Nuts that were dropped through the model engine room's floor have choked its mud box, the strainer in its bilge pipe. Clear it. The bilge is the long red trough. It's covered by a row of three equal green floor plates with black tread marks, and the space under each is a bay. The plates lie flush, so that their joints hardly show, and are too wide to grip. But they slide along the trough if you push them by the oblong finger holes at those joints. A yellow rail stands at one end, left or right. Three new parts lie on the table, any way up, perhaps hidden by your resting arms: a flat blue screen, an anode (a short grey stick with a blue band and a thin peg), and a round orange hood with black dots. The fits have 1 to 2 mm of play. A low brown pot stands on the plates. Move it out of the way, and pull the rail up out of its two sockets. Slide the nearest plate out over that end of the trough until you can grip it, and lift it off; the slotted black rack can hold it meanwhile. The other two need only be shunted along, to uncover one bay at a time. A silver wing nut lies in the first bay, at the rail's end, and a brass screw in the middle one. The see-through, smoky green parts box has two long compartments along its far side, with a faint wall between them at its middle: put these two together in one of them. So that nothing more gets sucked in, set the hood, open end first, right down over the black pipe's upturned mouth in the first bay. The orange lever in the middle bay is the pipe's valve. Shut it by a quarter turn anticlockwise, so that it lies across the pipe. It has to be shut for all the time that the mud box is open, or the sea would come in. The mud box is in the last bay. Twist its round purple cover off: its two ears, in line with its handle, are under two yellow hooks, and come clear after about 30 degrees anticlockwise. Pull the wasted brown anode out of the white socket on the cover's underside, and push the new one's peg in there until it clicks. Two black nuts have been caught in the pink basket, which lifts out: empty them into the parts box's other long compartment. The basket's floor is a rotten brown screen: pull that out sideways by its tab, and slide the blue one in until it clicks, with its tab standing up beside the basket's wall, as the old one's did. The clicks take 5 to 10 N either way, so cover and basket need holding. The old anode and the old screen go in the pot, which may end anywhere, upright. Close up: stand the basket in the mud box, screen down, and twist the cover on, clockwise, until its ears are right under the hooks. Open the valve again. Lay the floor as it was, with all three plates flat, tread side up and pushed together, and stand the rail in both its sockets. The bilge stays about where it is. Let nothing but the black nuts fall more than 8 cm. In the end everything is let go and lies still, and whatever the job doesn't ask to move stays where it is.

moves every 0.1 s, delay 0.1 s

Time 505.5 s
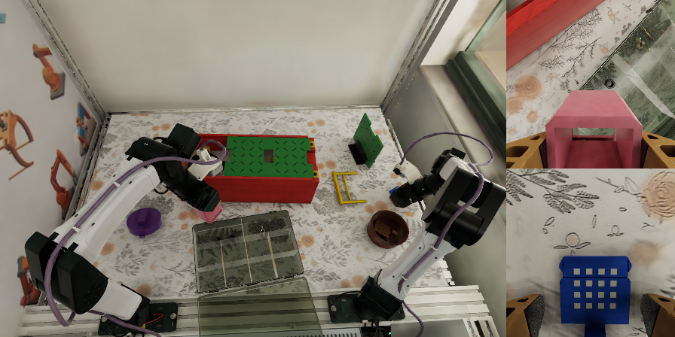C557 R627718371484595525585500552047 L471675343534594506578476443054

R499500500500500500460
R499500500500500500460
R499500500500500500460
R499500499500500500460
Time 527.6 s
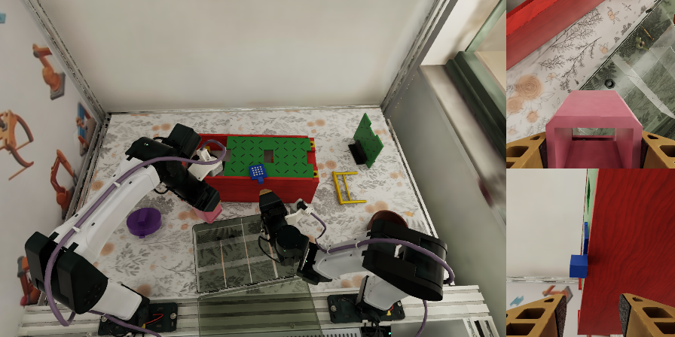C557 R510682353469507595510599496036 L471675343534594506578476443054

R502489502504501508500
R502490502504501507500
R502490502503501507500
R502491502503501507500
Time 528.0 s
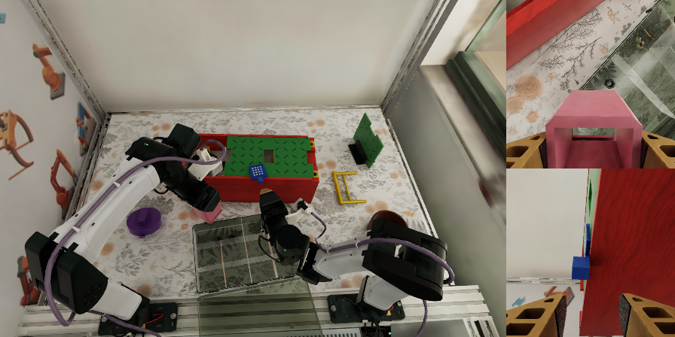C557 R510681353469506595509599497036 L471675343534594506578476443054

R502491502503501507500
R502491502503501506500
R502491502503501506500
R501491501504501506500
R501491501503501506500
R502491502503501506500
R502491502503501506500
R502491502503501506500
R501491502504501506500
R502491502503501506500
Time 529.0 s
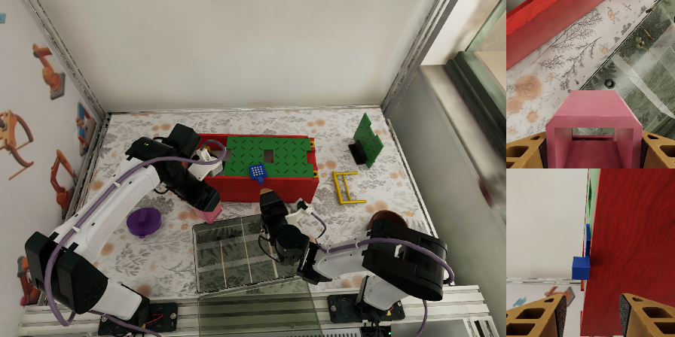C557 R510681353469506595509600497036 L471675343534594506578476443054

R501491501503501506500
R501492501503501505500
R501492501503501505500
R501492504503501505500
R500492507503501505500
R499492513503501505500
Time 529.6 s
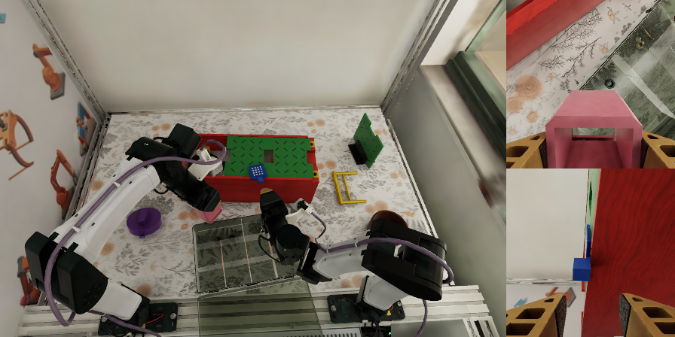C557 R510681353470506595508600497036 L471675343534594506578476443054

R496491517503501506500
R493488516504500506500
R491486514504499507500
R491487512504498506500
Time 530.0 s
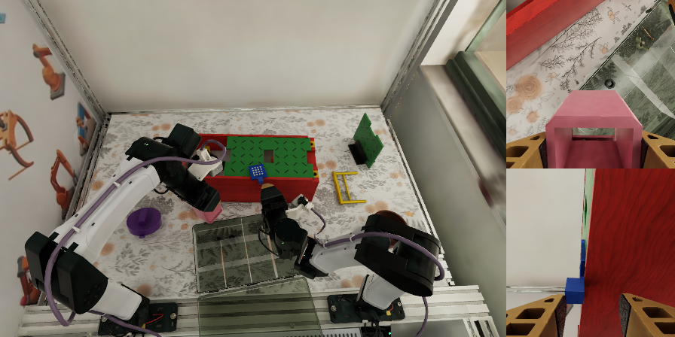C557 R511682358473507596509599496036 L471675343534594506578476443054

R491487511504498506500
R491488511504498506500
R492489509504498505500
R492489509504499505500
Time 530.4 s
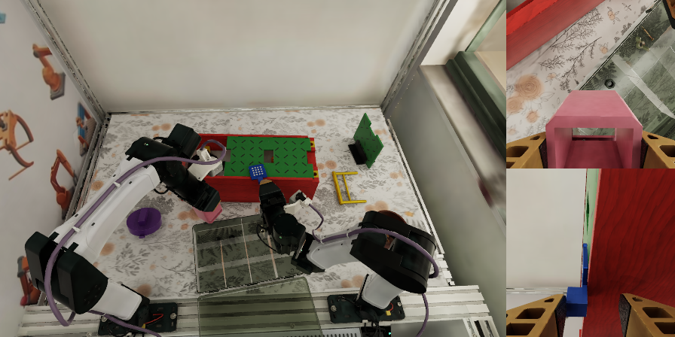C557 R510682361473506596508600496036 L471675343534594506578476443054

R493489509504499505500
R493489507504499505500
R495489505504498505500
R495489503504498505500
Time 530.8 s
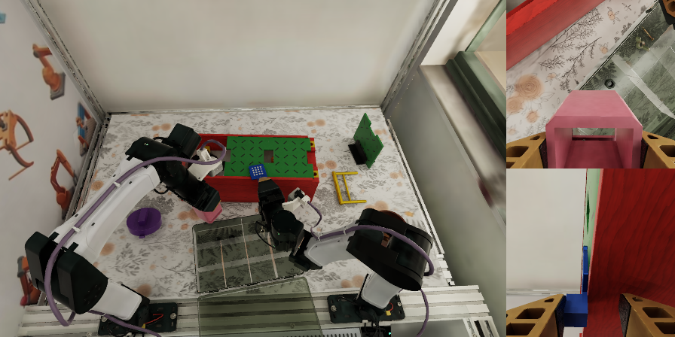C557 R509682363473506596508600496036 L471675343534594506578476443054

R495489503504498505500
R495489503504499505500
R495489503504499505500
R495489503504499505500
R495489502504499505500
R495489502504499505500
R495489503504499505500
R495489503504499505500
R495489502504499505500
R495489502504499505500
R495489503504499505500
R495489503504499505500
R495489503504499505500
R495489503504499505500
R495489502504499505500
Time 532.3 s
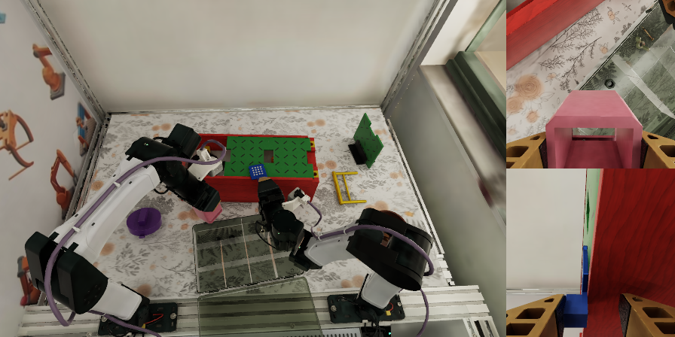C557 R509682363473506596508600496036 L471675343534594506578476443054

R496489502504499505500
R498490501503499504500
R498490501503499504500
R498491501503500503500
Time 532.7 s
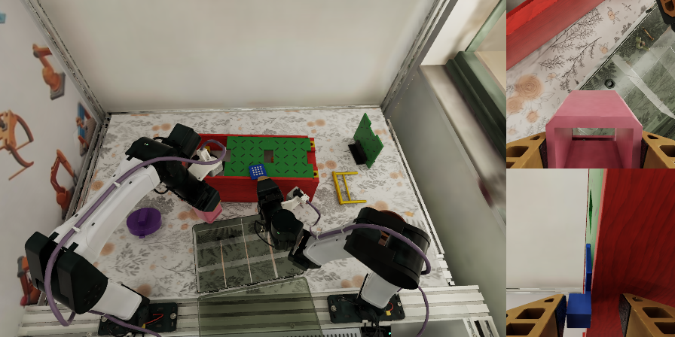C557 R508681363472505596506600497036 L471675343534594506578476443054

R498491501503500503500
R499491501503500503500
R499492500502500503500
R499492500502500503500
R499493500502500503500
R499492500502500503500
R499492500502500503500
R499492500502500503500
R499492500502500503500
R499492500502500503500
R499493500502500503500
R499494500502500502500
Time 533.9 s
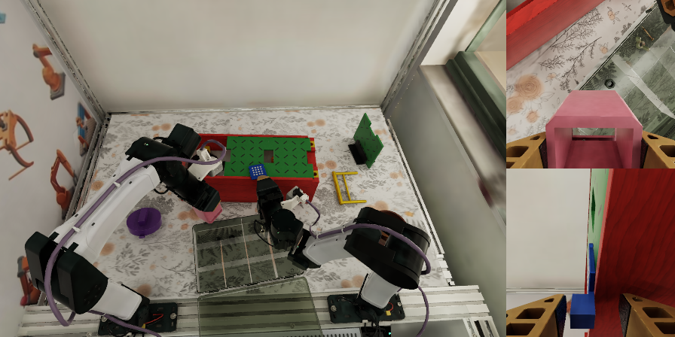C557 R508681363472504596506600497036 L471675343534594506578476443054

R500495500
R500495500
R500495500
R500495500
R500495500
R500495500
R500495500
R500495500
R500496500
R500496500
R500496500
R500496500
R500498500
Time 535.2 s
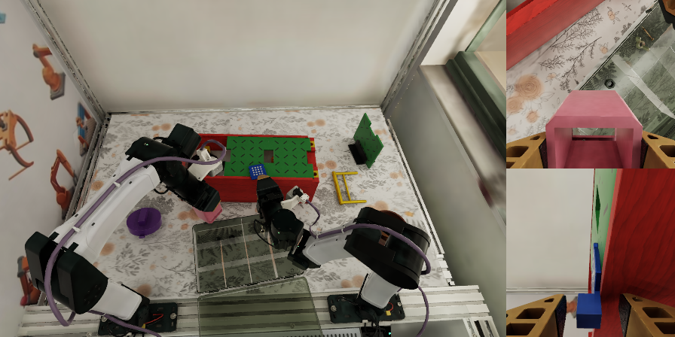C557 R508680363472503596504600498036 L471675343534594506578476443054

hold
hold
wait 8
R500499500500500500463
R500499500500500501463
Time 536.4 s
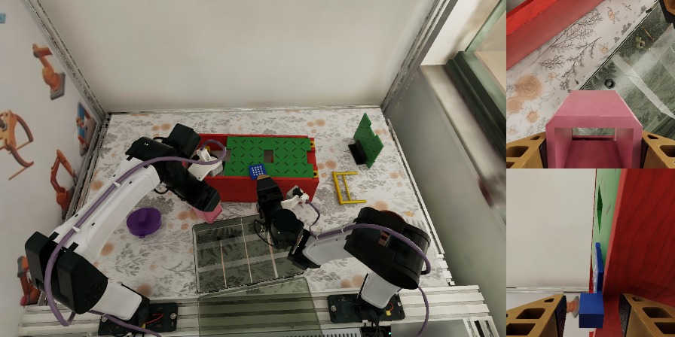C557 R508679363472502596504600499026 L471675343534594506578476443054

R500500500500500500486
R500502500499500499486
R500504500499500499486
R501504500
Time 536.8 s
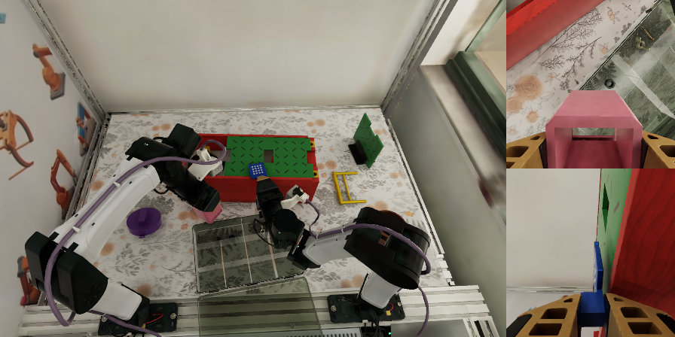C557 R507678363472501596502600500015 L471675343534594506578476443054

R501504500
R501505500
R501506500
R501506500
R501506500
R501506500
R501506500
R501506500
R501506500
R501506500
R501506500
R501506500
R501506500
R501503498
R502500496
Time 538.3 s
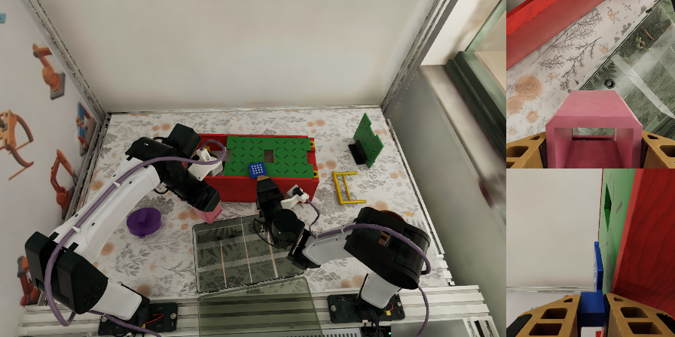C557 R507678363472501596502600500015 L471675343534594506578476443054

R502493491
R503484485499498499490
R502477478499496499490
R499477472497494498490
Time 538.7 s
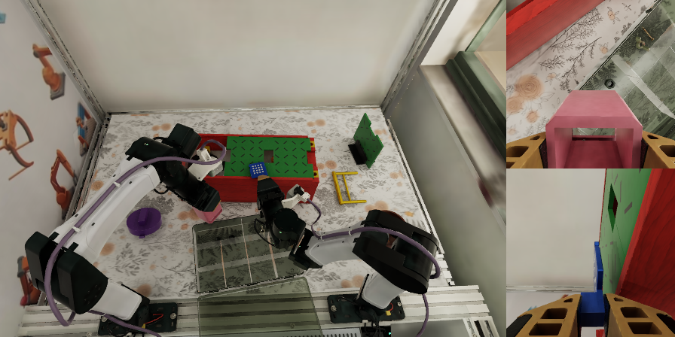C557 R508675362471501596502600500015 L471675343534594506578476443054

R494488468495490496490
R491498466493488494490
R487511462491483492490
R483519457489480491490
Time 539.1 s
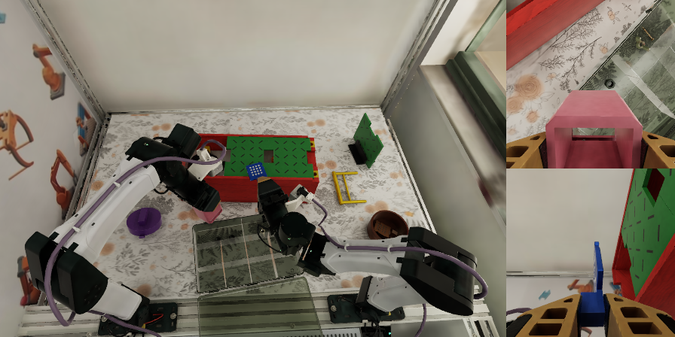C557 R506665353462501593502600500015 L471675343534594506578476443054

R486521466491483493490
R484525465490482493490
R484528462490481493490
R487523467492484495490
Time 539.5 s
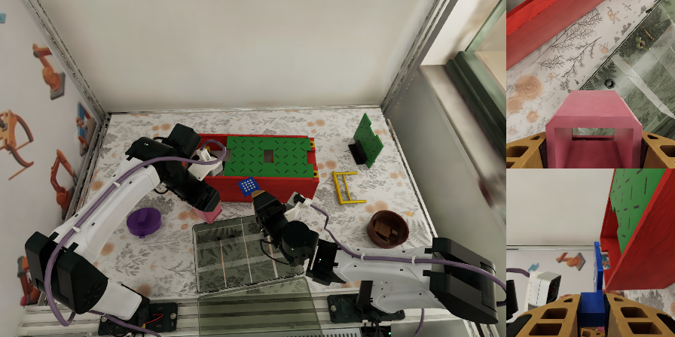C557 R501669342446511583510599493015 L471675343534594506578476443054

R487520465492484496490
R487519466491484496490
R488518467492485496490
R489517471492486497490
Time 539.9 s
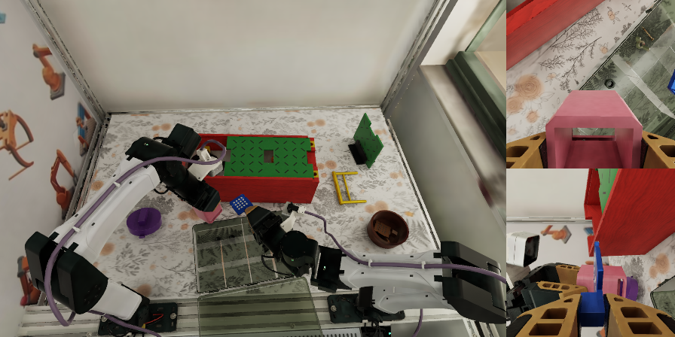C557 R497672332434519573516598489015 L471675343534594506578476443054

R490518475493488497490
R490517478493489497490
R491514480494491498490
R492512484495492499490
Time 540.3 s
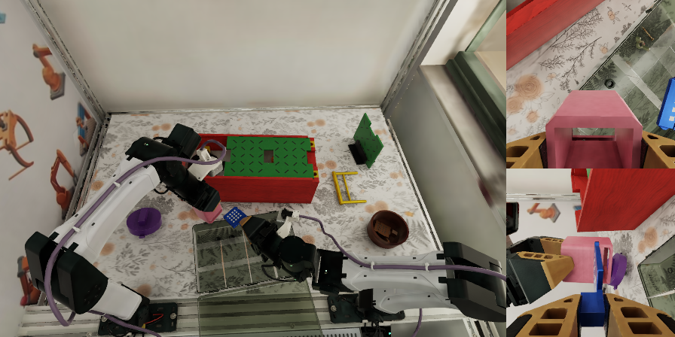C557 R494675327428524565520597486015 L471675343534594506578476443054

R491510488496494499490
R491510491496494499490
R490510492496495499490
R490508494497496500490
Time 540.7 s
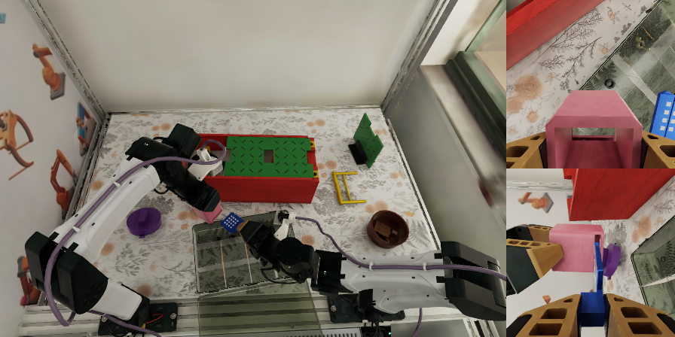C557 R493677325426527562522596485015 L471675343534594506578476443054

R490505498497497501490
R492500499498498502490
R493495499498499504490
R494491498499499505490
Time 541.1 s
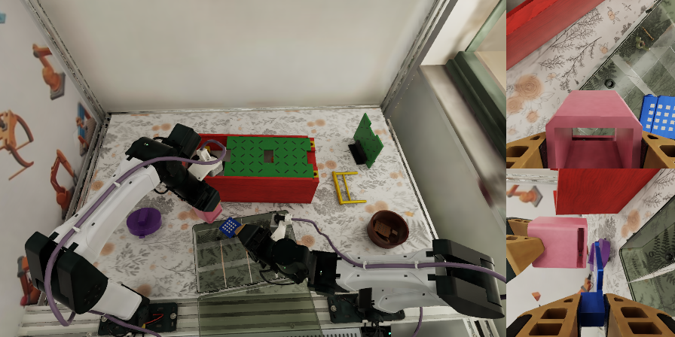C557 R491681324425531559526595484015 L471675343534594506578476443054

R494491499499499505490
R494491499499499505490
R494491499499499505490
R495491499499500505490
R495491500500500505490
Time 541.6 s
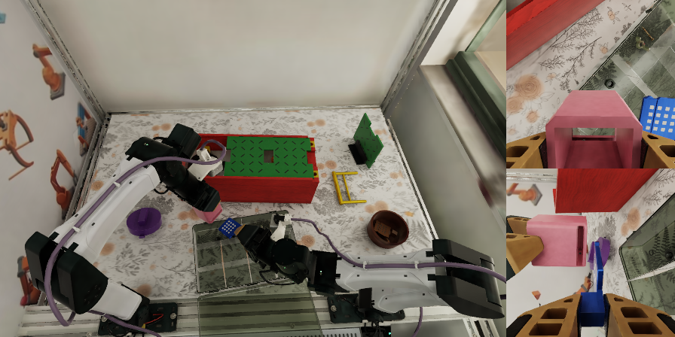C557 R491681324425531558526595484015 L471675343534594506578476443054

R495491500500500504490
R495491500500500504490
R495491500500500504490
R495491500500500505490
R495491500500500504490
R495492500500500504490
R495491500500500504490
R496492500499500504490
R496492500499500504490
R496493500499500504490
R496494499500500504490
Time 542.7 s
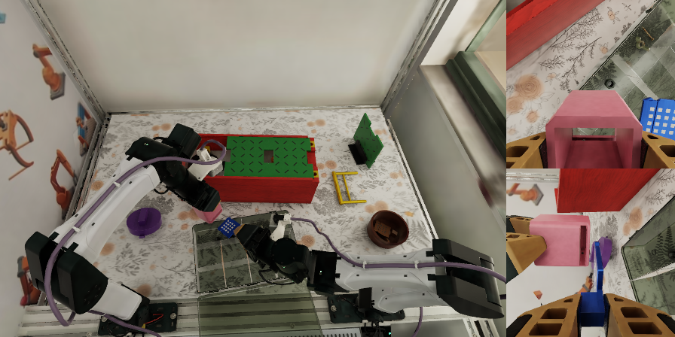C557 R491681324425530558526595484015 L471675343534594506578476443054

R497494499500500504490
R497494500500500504490
R497494500500500504490
R497494500500500504490
R497494499500500504490
R497494499500500504490
R497494500500500504490
R497494500500500504490
R496492500499500505490
R494489500499500507490
R494489499499500507490
R494489499500500506490
R496492499500500504490
R498494500500500503490
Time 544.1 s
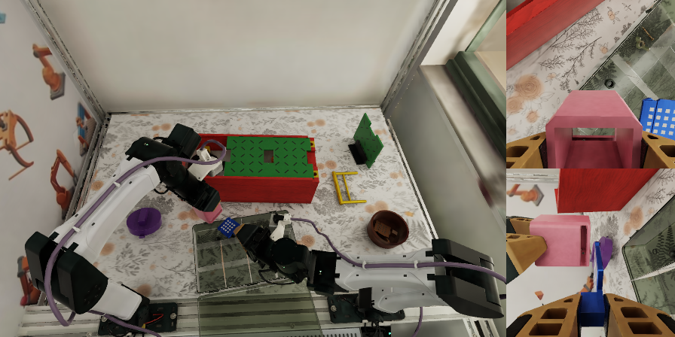C557 R491681324424530558525595483015 L471675343534594506578476443054

R498494501
R497494500
R497494499
R497494499
R497494500
R497494500
R497494499
R497494499
R497494499
R497494500
R497494500
R497494500
R497494499
R497494499
R497494499
R497494500
R497494500
R497494500
R497494499
R497494499
R497494500
R498495500
R498494500
R498495500
R498495501
R498494500
R497494500
R497495500
R498494500
R498495500
R497495500
R498495500
R500495501
R502495501500500502490 L501500499
R501495501 L504500497500502500490
R501495501 L506500495500503500490
R501495501 L506500495
R501494501 L506500496500503500490
R501494501 L506500496
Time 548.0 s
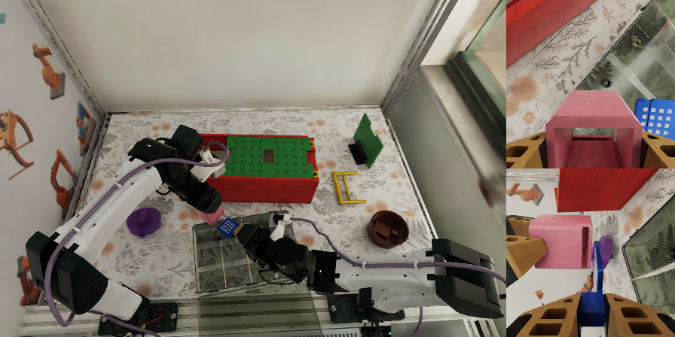C557 R491681324424530558525595483015 L473675342534594505577476441054

R501495500 L505500496500502500490
R501495500 L504500497
R501495500 L503500498500501500490
R501495500 L502500498
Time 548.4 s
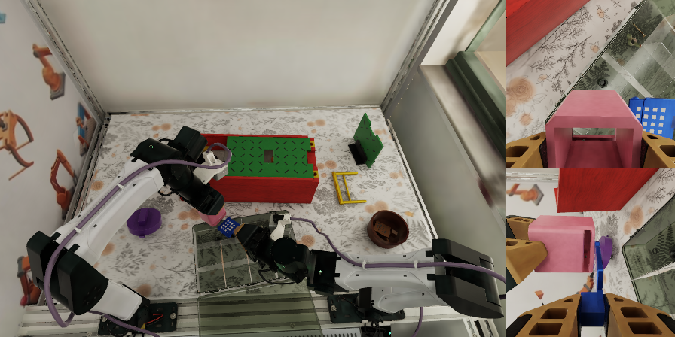C557 R491681324424530558525595483015 L474675341534594505575476439054

R501495500 L502500499
R501495500
R501495500
R501497500
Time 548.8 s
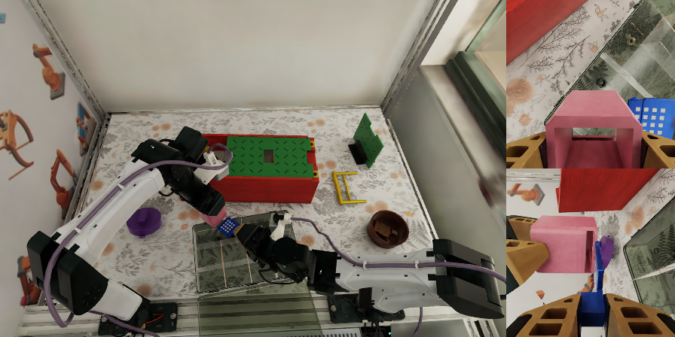C557 R491680324424529558524596483015 L474675340534594504575476439054

hold
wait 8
L501500499
L501500499500501500490
L504500497500502500490
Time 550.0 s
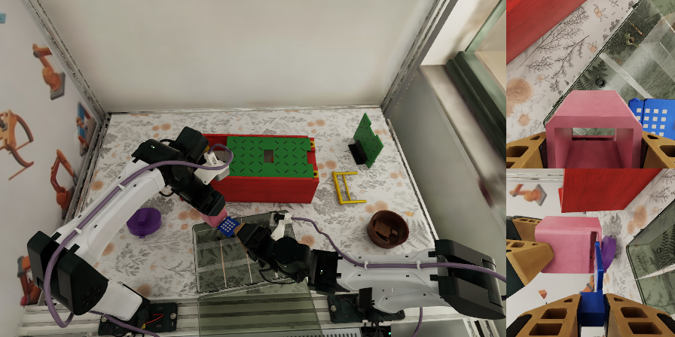C557 R491679324424529558523596483015 L475675340534594504575476438054

L505500495500503500490
L507500494500504500490
L507500494500504500490
L506500496500503500490
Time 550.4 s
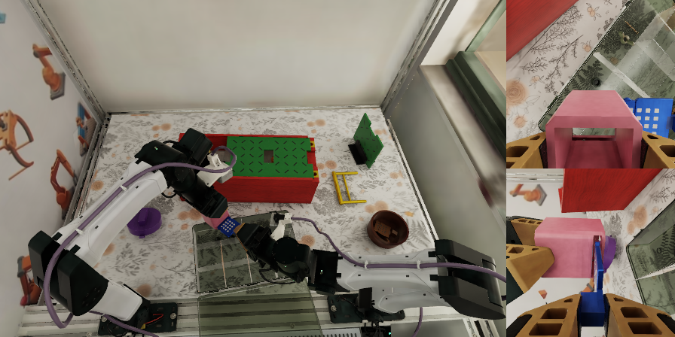C557 R491679324424529558523596483015 L477675338534594503573476436054

L506500496500503500490
L506500496500503500490
L506500496
L505500497
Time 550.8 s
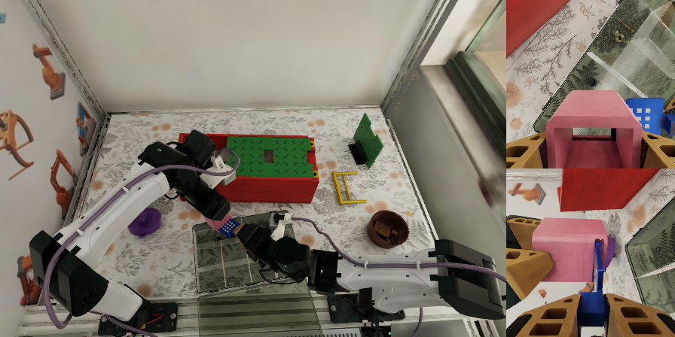C557 R491680324424529558524596483015 L478675337534594502571476434054

R500498501 L505500497500502499490
R500498501 L505499497
R500498501 L504499497
R500498501 L504499497
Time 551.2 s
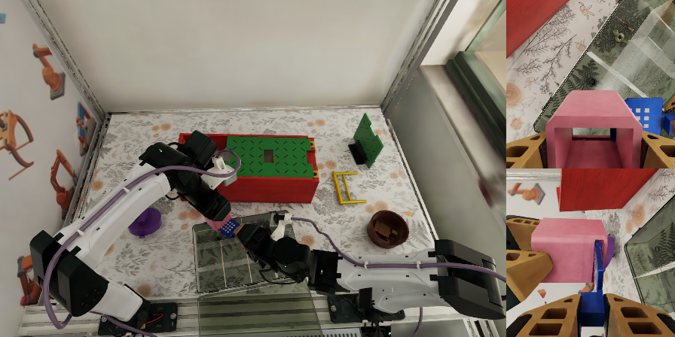C557 R491680324424529557524596482015 L479675337533594503571477434054

R500498501 L504499497
R500498501 L504499497
R500498501 L504499497
R500498501 L504499497
R500498501 L504499497
R500498501 L504499497
R500498501 L504499497
R500498501 L503499498
R500498501 L503499498
R500498501 L503499498
R500498501 L503499498
R500498501 L503499498
R500498501 L503499498
R500498501 L503499498
R500498501 L503499498
R500498501 L502500498
R500498501 L502499499
L502500498
R499498500 L502500498
R499498499
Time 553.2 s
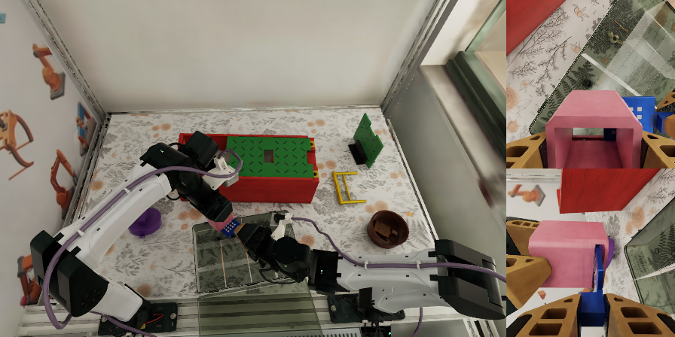C557 R491680324424529558524596483015 L480675336536593502569475433054

R499498499 L497501502
R499498499 L497501502
R498499500 L497501502
R497499501500501500490 L497501502
R495501503 L497501502
R493502506 L497501502
R491504510500502500490 L497501502
R488506513 L497501502
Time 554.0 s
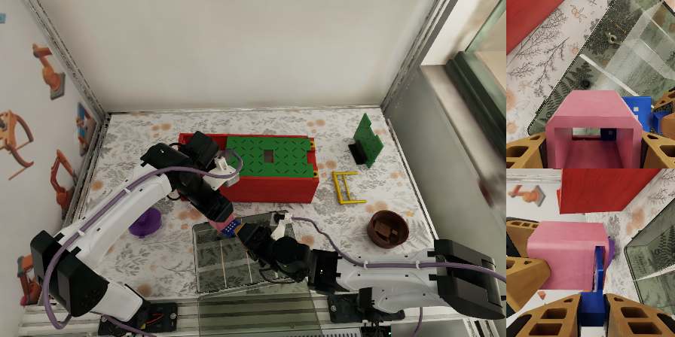C557 R491680325424529559523596483015 L480675336535594502570475433054

R487507514501502501490 L497501501
R487507514502501501490 L497501501
R487507514502500503490 L496502501
R487507516503499503490 L496502501
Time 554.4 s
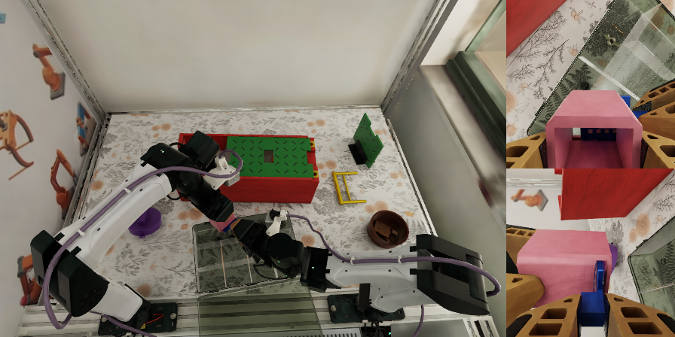C557 R488681329425527561522596485015 L481674337536593502569475433054

R486506516503499504490 L497501499
R486505515503498504490 L496501498
R489504511501499503490 L498500495
R490503511501499503490 L500500492497501499490
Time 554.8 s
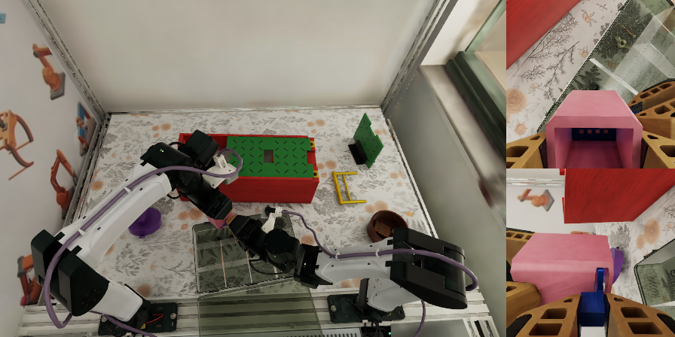C557 R485683332424522561519598488015 L479675339533594506571479433054

R490503511 L502499490496502499490
R489503513501499503490 L503499490496502498490
R491502511 L504499488495502497490
R491502511 L506498487494503497490
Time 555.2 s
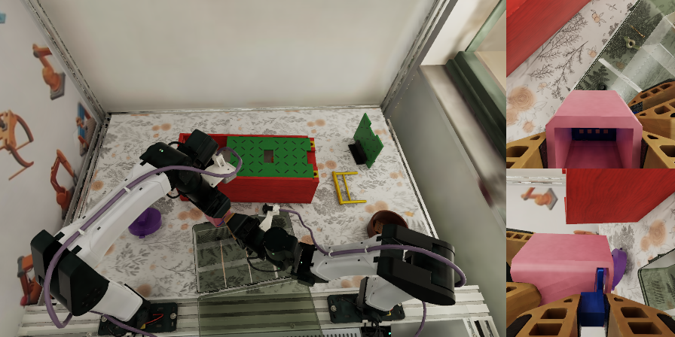C557 R483683334423519560517598490015 L478675340530595508573483434054

R490502512501500502490 L507498485493503496490
R490502512 L507498484493503496490
R490502511 L508498483493504495490
R491501511500500502490 L510498482492504494490
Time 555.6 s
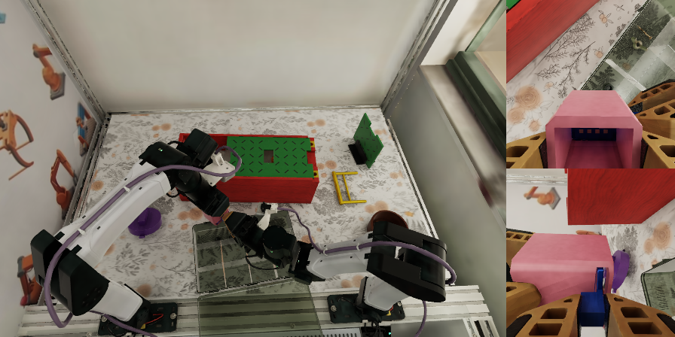C557 R482684335422517560515598492015 L477675342529595510574485434054

R492501510 L511498481492504494490
R493501509 L511497480492504494490
R494501508 L512497479491505494490
R494501508 L512498479491505494490
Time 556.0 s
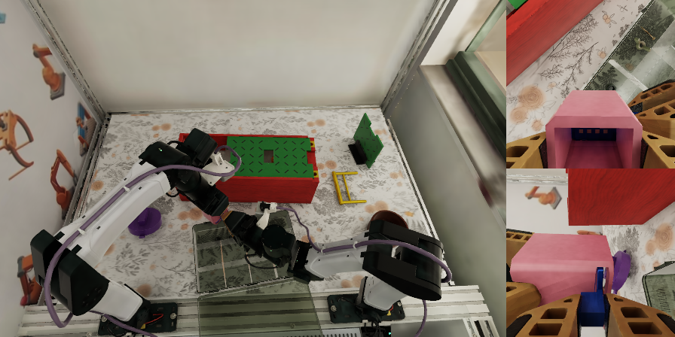C557 R482684336422516560515599492015 L476675342528595511574486435054

R494501508 L512497479491505494490
R494501508 L512497479491505494490
R494501508 L512498479491505494490
R494501507 L512498479491505494490
R494501507 L512498479491505494490
R494501507 L512498479491505494490
R494501507 L512498479491505494490
R494501507 L512498479491505494490
R494501507 L512498479491505494490
R494501507 L512498479491505494490
R494501507 L512498479491505494490
R494501507 L512498479491505494490
R494501507 L512498479491505494490
R494501506 L512498479491505494490
R495501505498501500490 L512498479491505494490
R497500501 L512498479491505494490
R500499498496502499490 L512498479491505494490
R502499494495502498490 L512498479491505494490
R504499491495503497490 L512498479491505494490
R504499490494503497490 L510498481492504495490
R503500493495503498490 L508499483493504496490
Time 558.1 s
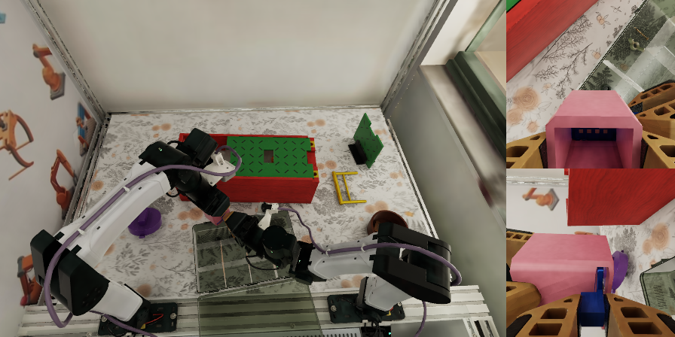C557 R483683334423520561518598490015 L478675341531595509573482434054

R503501493495502499490 L506500485494503497490
R503501493496502499490 L505500487495502497490
R503500492496502499490 L504500488495502498490
R503500493496502499490 L503501490495502498490
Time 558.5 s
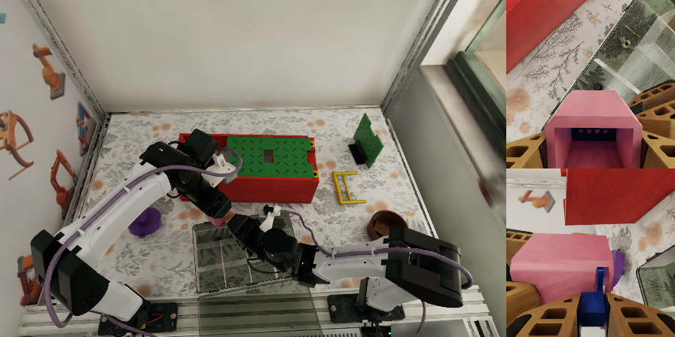C557 R485683333425522562519597488015 L479675339533594506571480433054

R503501493496502499490 L502501491496501499490
R501501495496501499490 L501501493497501499490
R501502497497501500490 L500501494
R500502498497501500490 L499501495
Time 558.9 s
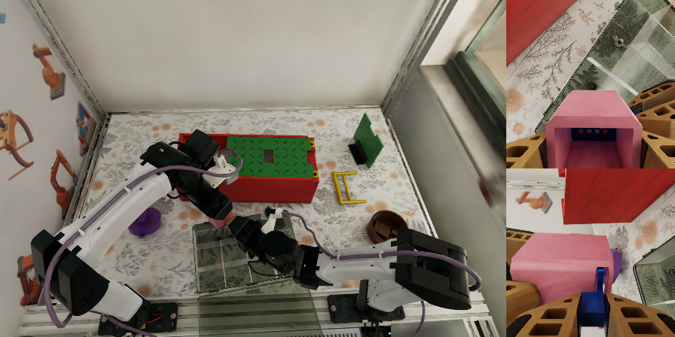C557 R485682331426524562521597487015 L480675338534594504571478433054

R499502498497501501490 L499502495
R499502498497501501490 L499502495
R499502498497501501490 L499501496
R499502498497501501490 L499502496
R499502498497501501490 L499501496
R500502499 L499501496
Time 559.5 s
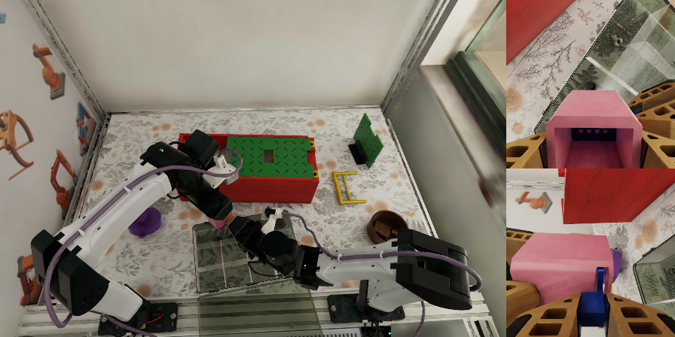C557 R485682331426524562520597487015 L480675338534594504570477433054

L500501497
L500501498
L500501498
L500501498
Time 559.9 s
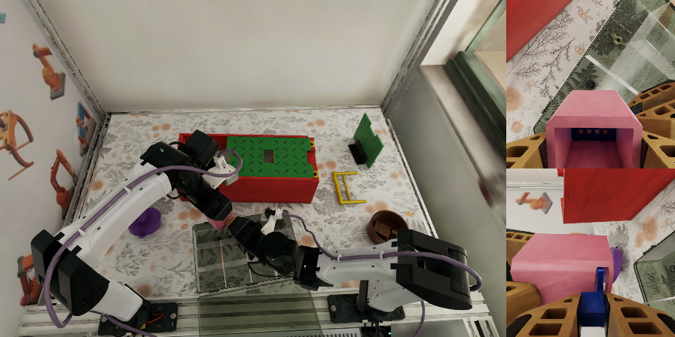C557 R485682331426524562519597485015 L480675337534594503570477433054

L500501498
L500501498
L500501498
L500501498
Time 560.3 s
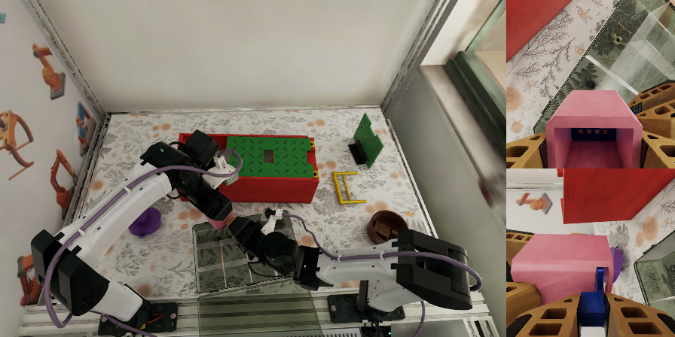C557 R485682331426524562519597485015 L480675337534594503570477433054

L500501498
R499502500 L500501498
R499502500 L500501498
R499501500500500499522
R499501500500500499522
R499501500500500499517
hold
